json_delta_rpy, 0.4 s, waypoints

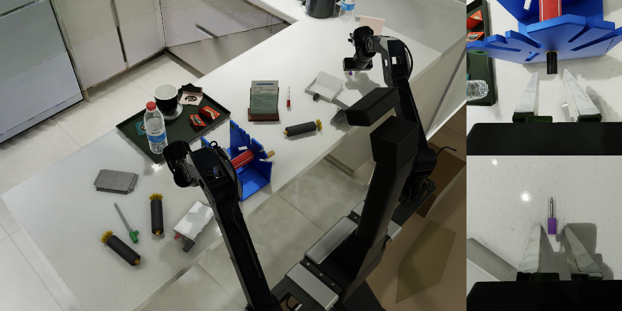R 485 -698 14, 39 -32 -86, -64 -77 0, 30. L 419 123 103, 20 -66 -72, -95 6 -31, 33. Camera -235 649 1148, 48 -45 -75, -69 -73 0

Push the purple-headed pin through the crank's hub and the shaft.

{"right": {"grip": 0.00}, "left": {"position": {"x": -0.2, "y": -0.2, "z": 0.0}, "grip": 0.35}}
